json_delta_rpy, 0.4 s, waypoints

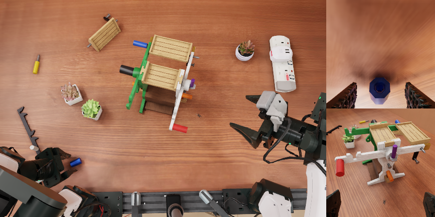R 211 -173 240, 51 75 -41, 83 -56 2, 79. L 123 314 20, 22 -44 -87, 91 41 2, 45. Camera 27 19 880, 30 0 -95, -3 -100 -1

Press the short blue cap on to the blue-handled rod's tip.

{"right": {"position": {"x": 0.1, "y": 0.0, "z": 0.2}}, "left": {"position": {"x": -0.8, "y": -3.5, "z": -3.8}, "rotation": {"roll": -1.5, "pitch": 0.9, "yaw": 0.5}}}
